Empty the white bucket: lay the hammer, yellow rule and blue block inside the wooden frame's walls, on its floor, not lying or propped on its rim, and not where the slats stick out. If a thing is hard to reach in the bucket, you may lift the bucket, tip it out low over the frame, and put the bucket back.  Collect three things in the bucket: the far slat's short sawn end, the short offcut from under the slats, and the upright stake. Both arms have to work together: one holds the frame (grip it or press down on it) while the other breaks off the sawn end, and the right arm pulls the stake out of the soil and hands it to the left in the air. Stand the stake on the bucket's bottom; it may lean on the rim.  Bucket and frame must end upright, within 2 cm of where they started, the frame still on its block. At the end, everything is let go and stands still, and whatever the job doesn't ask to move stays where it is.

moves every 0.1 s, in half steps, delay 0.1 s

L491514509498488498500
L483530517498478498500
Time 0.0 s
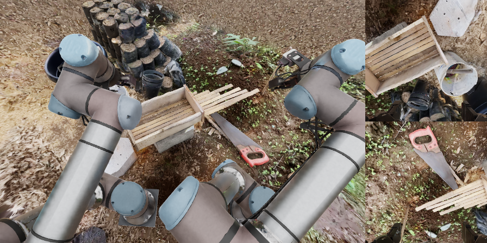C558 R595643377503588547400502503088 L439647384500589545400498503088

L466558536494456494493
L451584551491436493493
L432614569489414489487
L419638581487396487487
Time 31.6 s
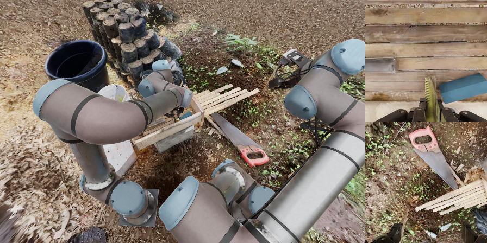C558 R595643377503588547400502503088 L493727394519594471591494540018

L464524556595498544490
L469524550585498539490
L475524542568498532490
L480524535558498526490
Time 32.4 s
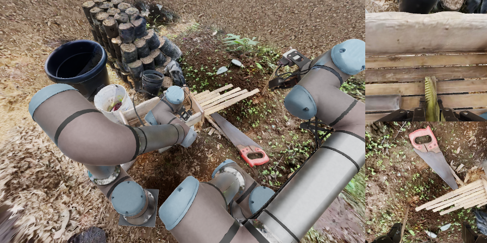C558 R595643377503588547400502503088 L487733404492595529592496538020

L498502502504500502517
hold
hold
hold
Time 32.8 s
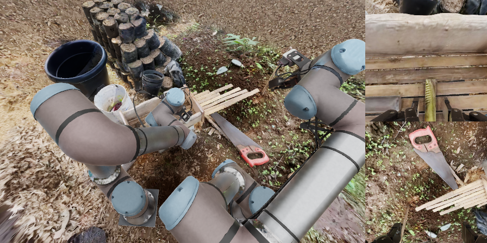C558 R595643377503588547400502503088 L487733404491595531592496538038

hold
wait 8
L500476500
L500450500
R482514503494508504500 L503414508496504498500
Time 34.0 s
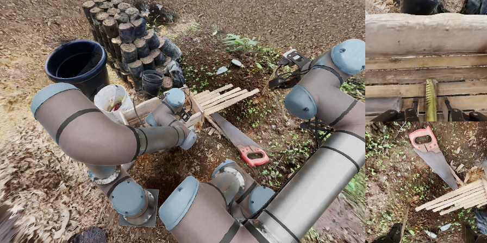C558 R595643377503588547400502503088 L486733404490595531592497538038

R464528506489514509500 L505386516492508495500
R429558513479528515492 L511376539477520487500
R401582516469540522492 L516374561465532482500
R369608523460552529486 L526382596446550471500
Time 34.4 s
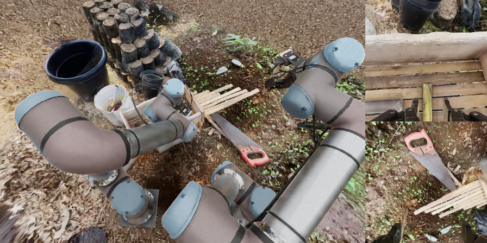C558 R591646377503590544400499508088 L487721407493596527594497535038

R345626524452562531486 L532388626431566462500
R329638527448568535483 L542410650425582453500
R319644528444570536488 L549428665426592443500
R315648528442572536484 L559462675437602432500
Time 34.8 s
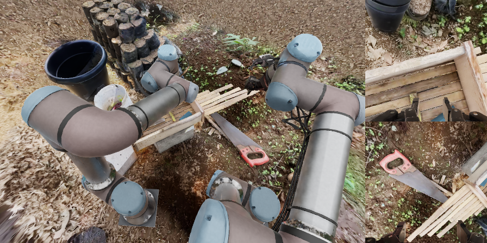C558 R574660381498596526406489533075 L491709420509600500599491512038

R313648526442572538487 L568492678447606421500
R311646526442574538484 L574526676460608414500
R309646526442574538488 L577550671470606408500
R309648528444572538484 L575576643478596407500
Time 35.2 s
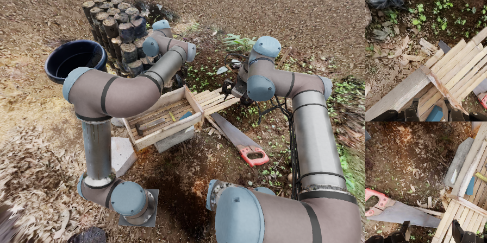C558 R552677384486599505423486562062 L499706441530589467588461475038

R310648530446568536487 L572594616480586407500
R320644530452556531491 L559610570482568415500
R329642527458546525494 L548618537483554423500
R357622523467532518500 L537608510486538439500
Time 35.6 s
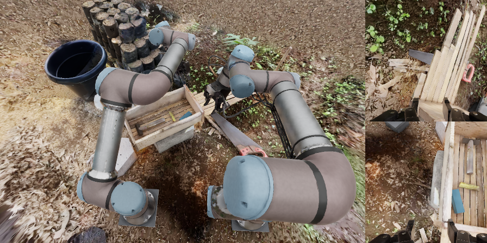C558 R530695388471595490445492583050 L508716456544571445553430453038

R381602520475522514500 L528594494487526451500
R419570511485514509500 L517566491492516468500
R448544507490508505500 L512540493495510480500
R472526502496504502500 L506522496497506490500
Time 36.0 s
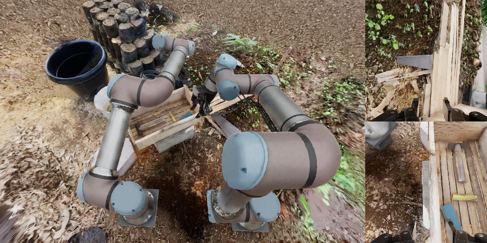C558 R515707391463591483455499589048 L512728456550557435530418452038

R486514501 L502510498498502494500
R492508501 L502504500
R496504500
hold
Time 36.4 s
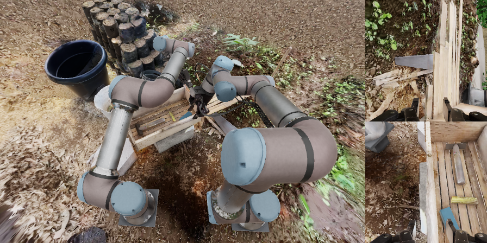C558 R512709391462591482456500590048 L512730456551555433527416452038

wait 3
R496518500 L511512485
R494536500 L520524471
R494552500 L528530462
R494562502500498500500 L531528458502502500500
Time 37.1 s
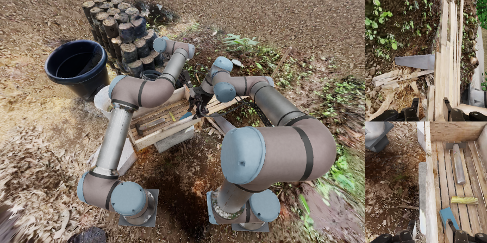C558 R512711391462591482456500590048 L513732454551554433527416453038

R496564502500498500494 L529526460
R498564500500498500494 L528524464
R498546500500498500460 L526520466
R500530500500498500460 L524520470
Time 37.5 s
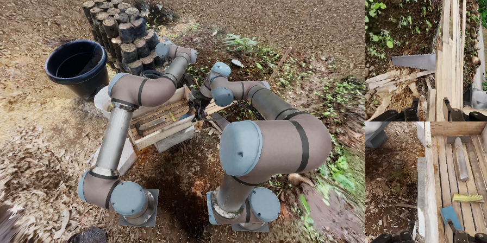C558 R511719392462591482456500590047 L516735450551554433526416452038

R500516500500500500460 L519514477
R502506500500500500460 L511508485
R502502500500500500466 L507502491
R502502500500500500481 L504498496
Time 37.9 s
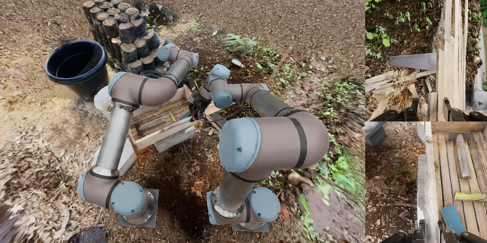C558 R511721392462591482455500589019 L519738447551554433526416452038

R502500500500500500482 L502496498502500500462
R502500500500500500482 L502496498502500500462
R502500500500500500482 L500496500502500500462
hold
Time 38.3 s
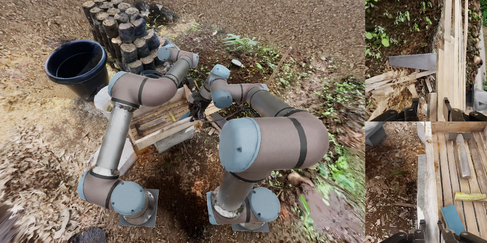C558 R511721392462591482455500589018 L519738447551554433526416452033

L500496500500500500472
L500498500500500500486
hold
hold
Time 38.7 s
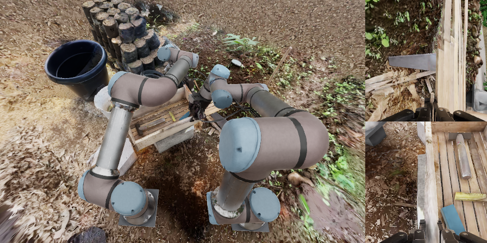C558 R511721392462591482455500589018 L519737447551555434526417451005

L508496505
L515496513
L516480527506500506496
L516466537513500511496
L505432540523500519496
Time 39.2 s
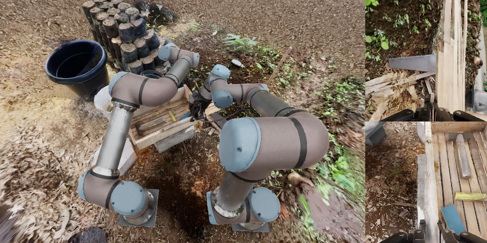C558 R512722392462591482455500589018 L520736448551555434526417451005

L494404538532500524496
L492392533534500524496
L488392527531500522496
L491422517521500517496
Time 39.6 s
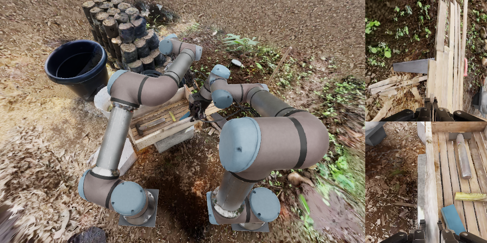C558 R512722392462591482455500589018 L520727453546566440533425442005

L493448510515500511496
L496470504508500505496
L498484502
L498492500
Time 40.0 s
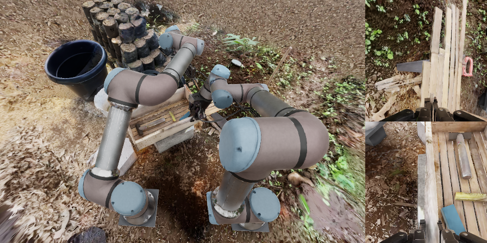C558 R512722391462591482455500589018 L519720454542573445537432437005

L500496500
hold
hold
hold
R500500500500500500522 L487492515507498508496
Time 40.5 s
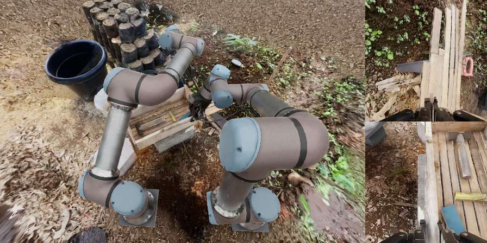C558 R512722391462591482455500589018 L519719454542573446537432437005

R500498500500500500522 L474488528515496515496
R500498500500500500522 L448474558528494530496
R500498500500500500522 L427462583541490541496
R500472502500500500523 L396450595551488551496
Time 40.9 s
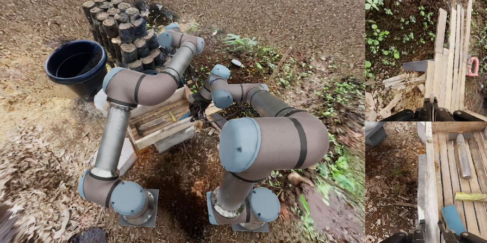C558 R512721391462591481455500589027 L516718457538578450542438434005

R502446502502500500508 L370442603558484558496
R517416509508498493500 L353442582554484553496
R533394514515494487500 L341448558547484547496
R572392529532490472500 L331454523536484534496
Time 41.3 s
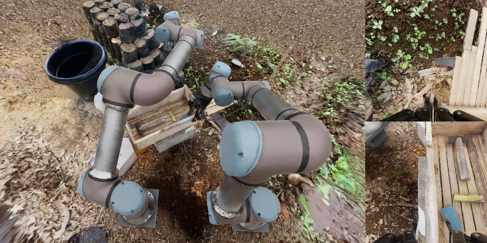C558 R512716392463591482455499589041 L503712468521593471556464426005

R607398543547484459500 L327462495528484524496
R646404559565480446500 L319470462517486513496
R673408569578476435500 L313478436510486505496
R691410574584474428500 L308484414504488498496
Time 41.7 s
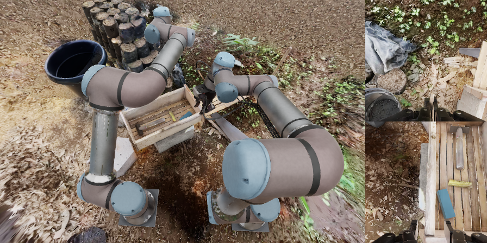C558 R524704396478598497449491586042 L482707469511598484564481426005

R701408577587472424500 L303488401502488494496
R706406581589472422500 L300488391499488490496
R708404581591472422500 L300490387497488488496
R710404581589472422500 L300490385497488488496
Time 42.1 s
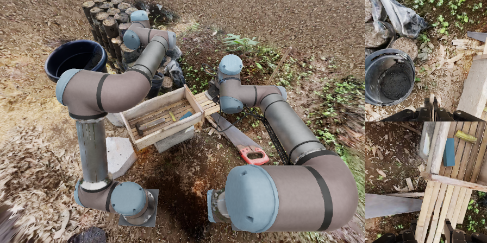C558 R547694406506594532435479573042 L459706458514598486568480429005

R710404579587472424500 L300490385497488488496
R707408575584474428500 L300490385497488488496
R705410573580474433500 L300490385497488488496
R703416571574474435500 L310502390497488488496
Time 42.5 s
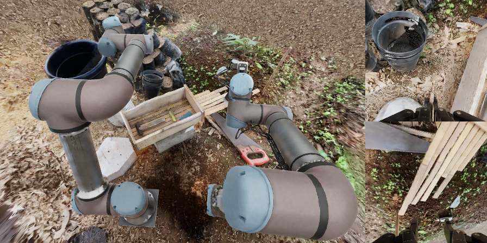C558 R572682417526571566420477556042 L434704445519597486570476433005

R701416571570474439500 L321514395497490490496
R703418573568474439500 L352552411498492496496
R703420573568474441500 L377586426500492502496
R691426568562476444500 L415632449501496508496
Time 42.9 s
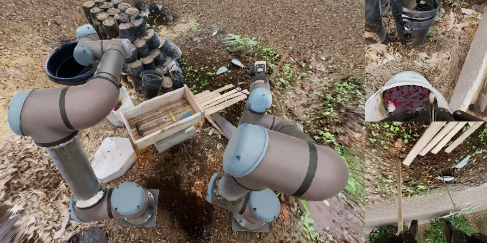C558 R597672427532540586410483540042 L413706432523596485572473436005

R678432563559476448500 L444666466503496514496
R646444551547480457500 L469674478501498514496
R617456541538484465500 L485670487501500514496
R578474527525490476500 L495650492501500510496
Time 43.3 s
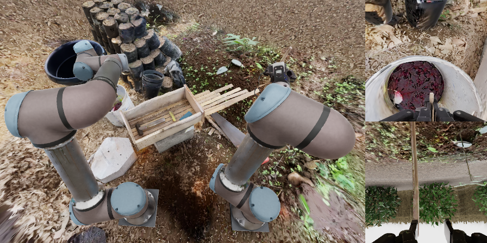C558 R619663435528510595404494529042 L405723428519597487574477437005

R547486517515494485500 L504634496501500508496
R525494508509496491500 L508616497
R512498505504498496500 L510604497
R506500502 L508576497500500502520
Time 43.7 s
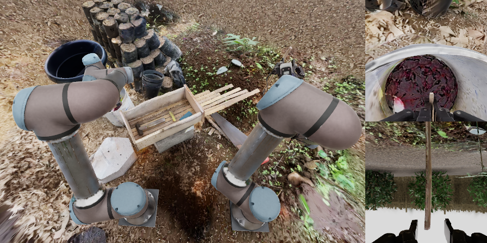C558 R626661437525500597403500525042 L405740427516598487575480437005

L506552498500500500520
L504532498500500500520
L502518498498500500520
L502512498498500500512
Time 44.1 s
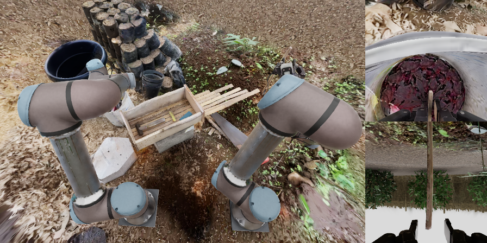C558 R626661438525500597403500525042 L406747427515598488575480437018

L502508500
L500506500
hold
hold
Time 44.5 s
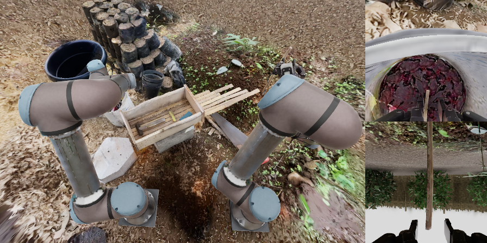C558 R627661438525500597403500525042 L406748427515598487575480437024

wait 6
R508500524 L496470498
R515500547502500502500 L494442496
R521500571 L491398493500502498500
R524502585 L489364489500504496500
R524502587 L499332478497510492500
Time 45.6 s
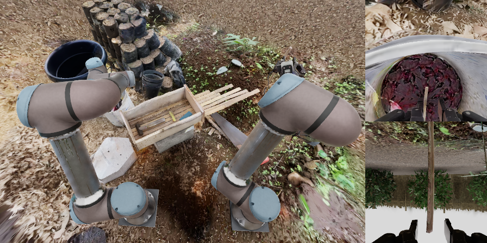C558 R628661442525499597403500525042 L405743427515598486575479437024

R521502583 L510308469495516488500
R514502561500500502460 L537312457497516486500
R509502542500500502460 L563324448499516486500
R503502522500500502460 L604364437505510490500
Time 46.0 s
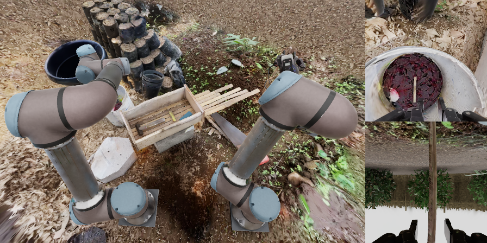C558 R631661451525499597403499525042 L406722423518597484571475434024

R501502510 L642400431510504493500
R500500504500500502466 L673436423514496495500
R500500502500500502481 L695462419516492497500
R500500502500500500487 L709478418520488499500
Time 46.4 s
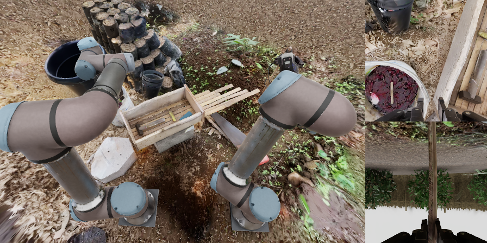C558 R631661453525499597403499525013 L421708416521597486568475431024

R498502502500498500487 L715486416520486499500
R498502502500498500487 L719490416522486499500
L719492416522486499500
L719492414522486499500
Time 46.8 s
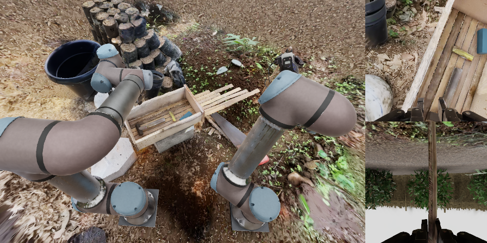C558 R631661453525499597403499525013 L447706406522597495572481433024

L719494414520486499500
L719494414520484499500
L719494414520484499500
L715498418522486499500
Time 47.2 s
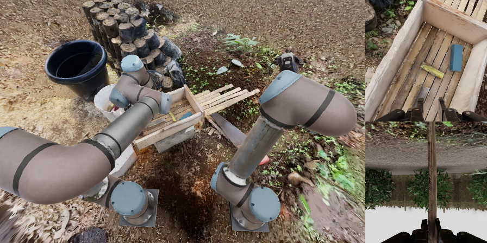C558 R631661454524499597403499524013 L473705397522597505576486436024

L713504420522486497500
L706518427521490491500
L702532431521490487500
L695556441521494481500
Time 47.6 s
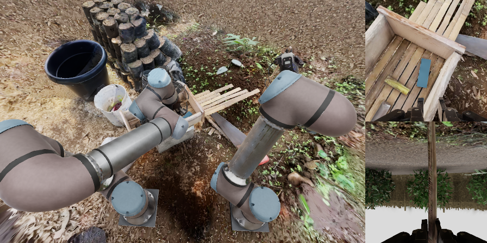C558 R631661454524499597403499524013 L499706388522596515579491440024

L689576448521496477500
L682604458520500471505
L674624465522504465505
L665644473521508459507
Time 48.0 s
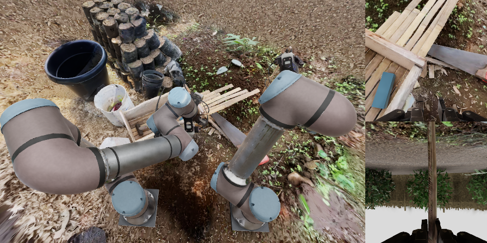C558 R631661454524499597403499524013 L523715382530592524579489440024

L657656480521510457507
L636662495521506461507
L617664506522502467505
L584654525523494478500
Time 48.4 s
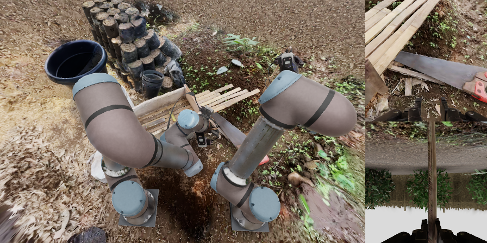C558 R631661454524499597403499524013 L542733380546583531575482436031

L557646538521486491500
L528632556522478503500
L507624570521472513500
L491604571519470517500
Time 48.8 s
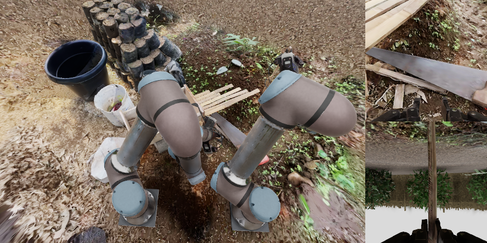C558 R631661454524499597403499524013 L551751385549577540577484438034

L482586567515472519500
L485558549511478513500
L490536531507486510500
L493520516504492506500
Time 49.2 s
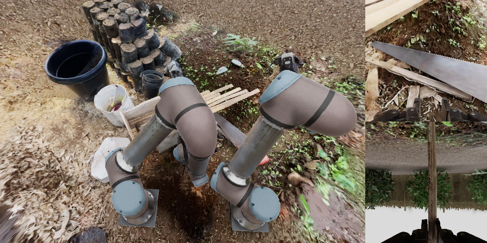C558 R631661454524499597403499524013 L549762393538577551584493447034

L497510508
L498504504
hold
hold
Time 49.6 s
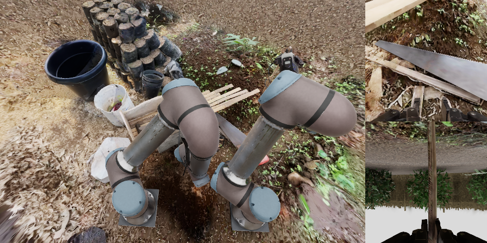C558 R631661454524499597403499524013 L549764394535577553586495449034

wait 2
L500502504500498500500
L499506512502496498500
L497508518504494498500
L496510524504494498500
L496512526506494498500
L496514528504494498500
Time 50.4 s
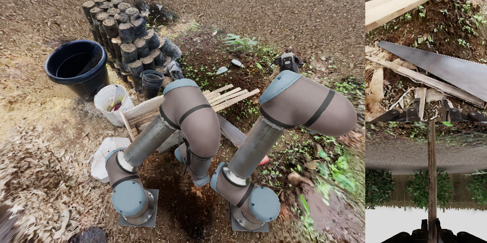C558 R631661454524499597403499524013 L548764396535577554587496451034

L496516528504492498500
L496518528504492498500
L495514522504494498500
L495516522504494498500
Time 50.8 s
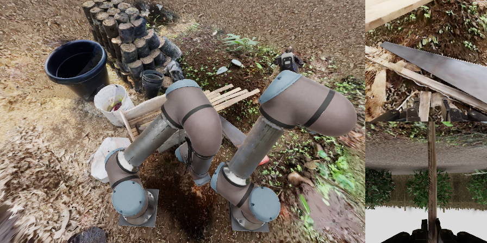C558 R631661454524499597403499524013 L548766399534575557588496453034

L495516522504494498500
L497514518504496500500
L499512516
L501510512
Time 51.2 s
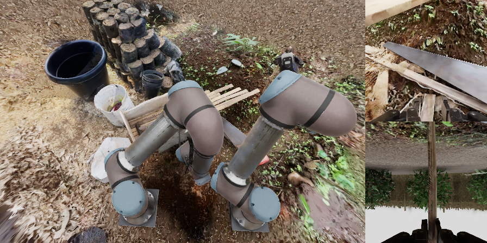C558 R631661454524499597403499524013 L548768402533574558589496455034

L501510510
L501510510
L500500500
hold
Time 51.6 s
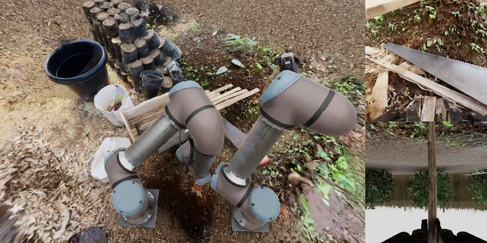C558 R631661454524499597403499524013 L548769403533574559589496455034

L498498498
hold
L498500502488496507500
L500502506479494511500
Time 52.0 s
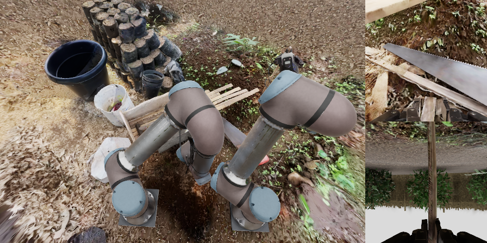C558 R631661454524499597403499524013 L548769403532574559589496455034

L503502510469490516500
L505502514463488518500
L503500512471490514500
L503498508481494509500
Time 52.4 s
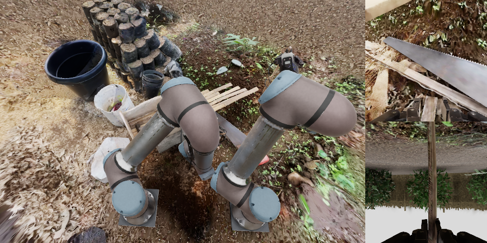C558 R631661454524499597403499524013 L548769404526582552591497459034

L500496504488496505500
L500496502494498502500
hold
hold
